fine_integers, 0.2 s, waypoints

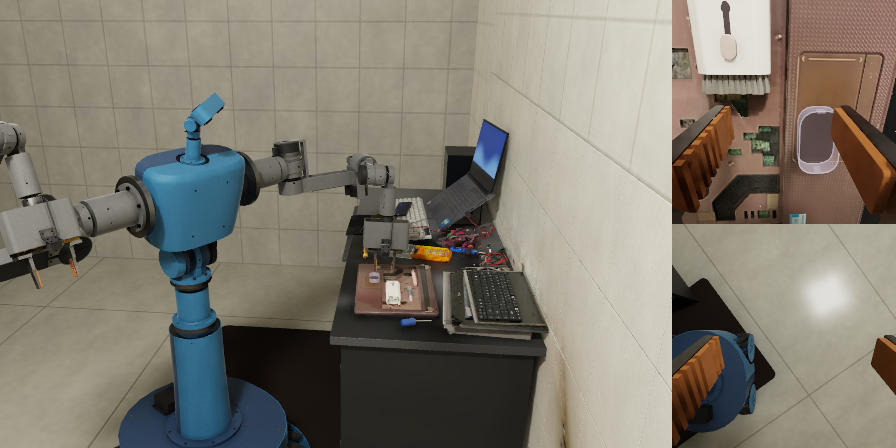R 263 -492 321, 38 -1 -93, -2 -100 0, 68. L 423 418 80, 3 -8 -100, -79 -61 3, 45. Base. Head 36 52. Camera 1409 -946 834, -62 71 -34, 76 66 0
26304,-49164,32113,30758,-234,6009,6800,42320,41754,8021,27642,-13510,915,4507,0,0,0,6205,9004

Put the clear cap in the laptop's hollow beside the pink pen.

26311,-49160,32114,30759,-229,6010,6800,38973,42202,8354,28093,-13568,173,4522,-1,0,1,6187,8993
